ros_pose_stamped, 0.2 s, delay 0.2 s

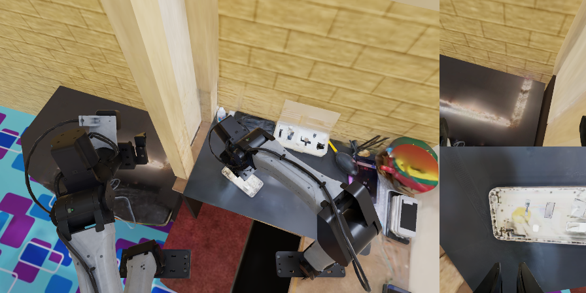R 277 -8 92, 16 13 -98, -67 -72 -21, 14. L 274 271 299, 83 -1 -55, 0 -100 1, 98. Camera -12 33 868, 42 1 -91, 0 -100 -1
right_pose: {position: {x: 0.2770, y: -0.0079, z: 0.0919}, orientation: {x: -0.925, y: 0.365, z: -0.053, w: 0.091}}
right_gripper: {position: 0.0138}
left_pose: {position: {x: 0.2741, y: 0.2712, z: 0.2994}, orientation: {x: 0.881, y: 0.003, z: 0.473, w: 0.007}}
left_gripper: {position: 0.0982}

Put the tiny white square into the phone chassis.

right_pose: {position: {x: 0.2779, y: -0.0081, z: 0.1022}, orientation: {x: -0.925, y: 0.361, z: -0.060, w: 0.102}}
right_gripper: {position: 0.0132}
left_pose: {position: {x: 0.2741, y: 0.2712, z: 0.2995}, orientation: {x: 0.881, y: 0.003, z: 0.474, w: 0.006}}
